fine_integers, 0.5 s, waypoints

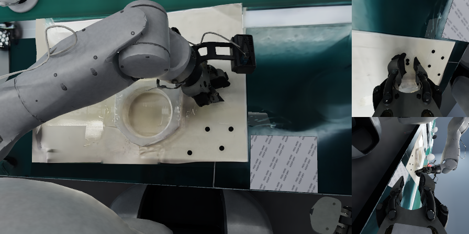R 81 -316 102, 22 91 -35, 29 28 91, 40. L 309 -139 22, -13 -38 -92, -97 -12 19, 18. Camera 149 -201 721, 15 21 -97, 4 -98 -20
8057,-31554,10204,5864,25037,17823,3960,30927,-13903,2169,20929,-17828,2098,1792

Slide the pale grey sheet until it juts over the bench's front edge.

6015,-31546,9781,2732,23561,19134,4024,25781,-21319,5153,20053,-19166,2088,480
